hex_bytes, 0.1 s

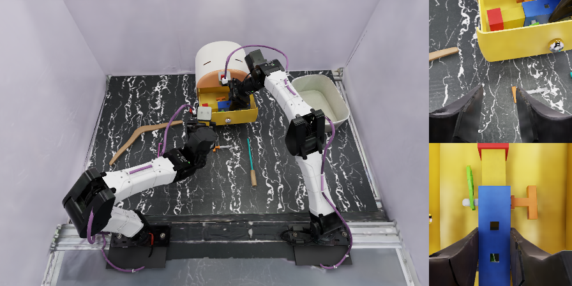R 39 816 651, -76 65 -1, -7 -7 100, 32. L -61 777 501, 6 34 94, 100 3 -8, 40. Camera 951, -2 86 50, 100 3 0

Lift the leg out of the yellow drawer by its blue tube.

8CB8037968018D37DFFFF8008008008008008008EC
